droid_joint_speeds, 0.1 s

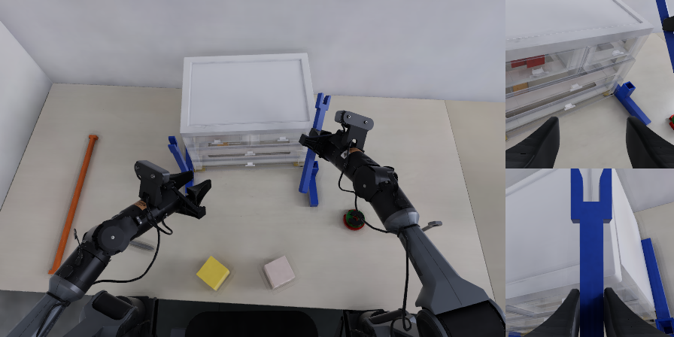R joints 10 84 -61 24 16 6, 412 -141 265, 76 35 -55, 8 -89 -46, 16. L joints -25 57 -36 -52 19 40, 271 129 280, 70 -55 -45, -47 -83 28, 47. Camera 10 -6 937, 41 2 -91, 5 -100 0

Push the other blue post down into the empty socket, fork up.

[0.34, -0.08, 0.14, -0.02, -0.43, 0.25, 1.00, -0.13, 0.12, -0.38, 0.32, 0.42, -0.40, 0.51]
